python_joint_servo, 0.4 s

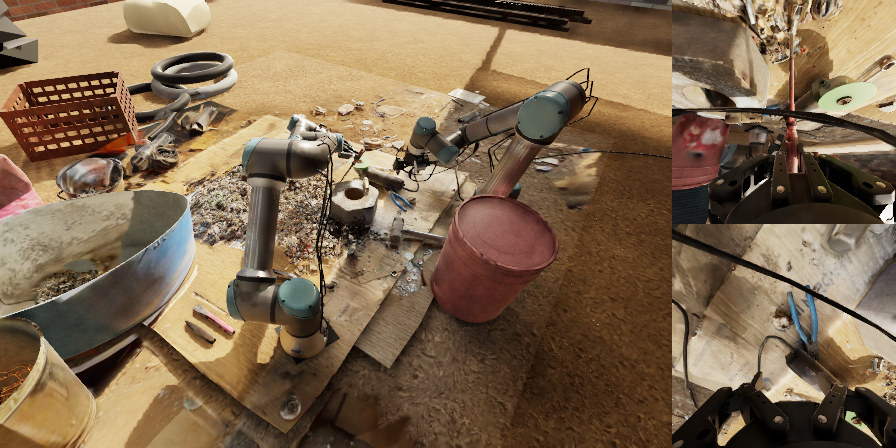R joints 98 -101 141 -148 -102 32, 376 -313 113, 32 -16 -93, 42 91 -1, 88. L joints 49 -42 64 -116 -152 86, 526 -144 184, -56 -69 -46, 78 -63 -1, 20. Camera -548 702 1042, 60 -41 -68, -56 -83 0
right.servo_j([1.715, -1.758, 2.467, -2.586, -1.776, 0.554])
right.gripper.move(0.088)
left.servo_j([0.853, -0.732, 1.123, -2.018, -2.660, 1.500])
left.gripper.move(0.020)

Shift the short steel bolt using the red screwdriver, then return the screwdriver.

left.servo_j([0.858, -0.733, 1.143, -2.034, -2.659, 1.510])
left.gripper.move(0.000)
